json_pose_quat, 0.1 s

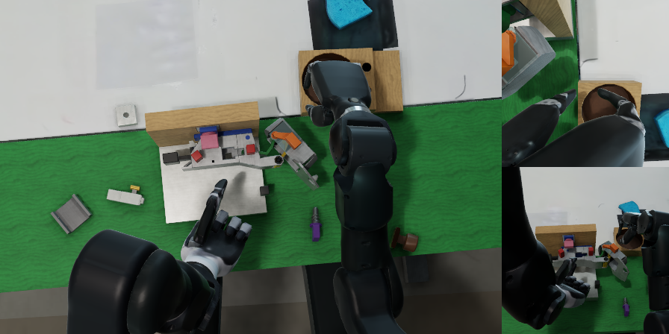R 562 -85 86, 0 25 -97, 100 -1 0, 28, tips 6 96 172, 8 142 187, -6 94 121, -25 98 124, -43 98 120. L 420 59 154, 96 -30 0, 1 3 -100, 21, tips 5 116 163, 5 163 167, 14 113 108, 34 116 106, 51 119 104. Camera 306 23 1218, 13 -1 -99, -5 -100 0
{"right": {"position": [0.562, -0.085, 0.086], "rotation": [0.091, -0.703, -0.699, -0.088], "gripper": 0.028, "thumb": [0.006, 0.096, 0.172], "index": [0.008, 0.142, 0.187], "middle": [-0.006, 0.094, 0.121], "ring": [-0.025, 0.098, 0.124], "little": [-0.043, 0.098, 0.120]}, "left": {"position": [0.420, 0.059, 0.154], "rotation": [0.427, -0.411, 0.574, -0.564], "gripper": 0.021, "thumb": [0.005, 0.116, 0.163], "index": [0.005, 0.163, 0.167], "middle": [0.014, 0.113, 0.108], "ring": [0.034, 0.116, 0.106], "little": [0.051, 0.119, 0.104]}}

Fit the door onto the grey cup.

{"right": {"position": [0.574, -0.090, 0.083], "rotation": [0.090, -0.704, -0.698, -0.093], "gripper": 0.034}, "left": {"position": [0.421, 0.059, 0.154], "rotation": [0.428, -0.411, 0.574, -0.564], "gripper": 0.020, "thumb": [0.005, 0.115, 0.163], "index": [0.005, 0.164, 0.168]}}
